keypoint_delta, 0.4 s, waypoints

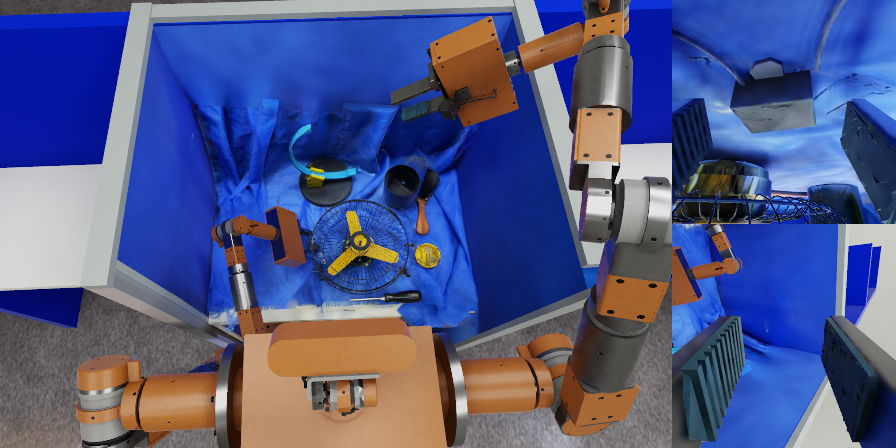R 115 567 438, -86 51 -4, -52 -85 6, 37. L -76 1205 422, 53 84 13, -23 0 97, 61. Camera 1238, 0 93 37, 100 0 0

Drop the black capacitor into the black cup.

R500500500502504500498496500 L505509501497502504499501495
